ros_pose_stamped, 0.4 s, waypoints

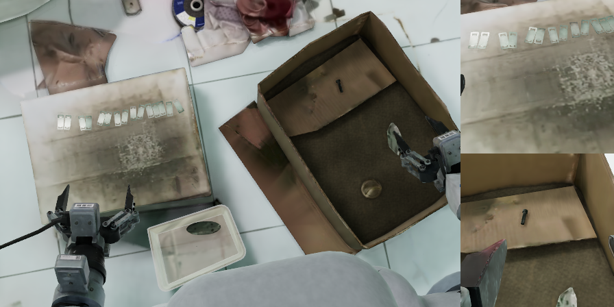R 300 -346 207, 78 18 -60, 24 -97 3, 63. L 299 211 239, 81 -16 -56, -19 -98 1, 101. Camera 103 22 1440, 17 -3 -98, -19 -98 0
right_pose: {position: {x: 0.3000, y: -0.3456, z: 0.2067}, orientation: {x: -0.886, y: -0.117, z: -0.447, w: 0.041}}
right_gripper: {position: 0.0628}
left_pose: {position: {x: 0.2990, y: 0.2109, z: 0.2391}, orientation: {x: 0.881, y: -0.082, z: 0.465, w: 0.046}}
left_gripper: {position: 0.1014}

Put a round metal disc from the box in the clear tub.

right_pose: {position: {x: 0.2583, y: -0.3154, z: 0.1277}, orientation: {x: -0.945, y: -0.169, z: -0.277, w: 0.036}}
right_gripper: {position: 0.0561}
left_pose: {position: {x: 0.2824, y: 0.2834, z: 0.2607}, orientation: {x: 0.880, y: -0.084, z: 0.466, w: 0.043}}
